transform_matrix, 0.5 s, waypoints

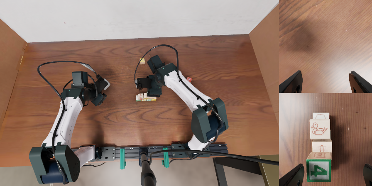R 322 -44 108, 1 32 -95, 100 -1 1, 65. L 307 217 119, 34 -24 -91, -67 -74 -5, 54. Camera 44 15 864, 33 -1 -94, -4 -100 -1
right matrix: 0.007 1.000 0.013 0.322 0.949 -0.011 0.315 -0.044 0.315 0.010 -0.949 0.108; gripper: 0.065
left matrix: 0.657 -0.675 0.336 0.307 -0.631 -0.736 -0.244 0.217 0.412 -0.052 -0.910 0.119; gripper: 0.054

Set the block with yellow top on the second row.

right matrix: 0.438 0.887 0.147 0.340 0.838 -0.462 0.289 -0.094 0.325 -0.003 -0.946 0.148; gripper: 0.066
left matrix: 0.795 -0.298 0.529 0.413 -0.267 -0.954 -0.137 0.103 0.545 -0.032 -0.838 0.109
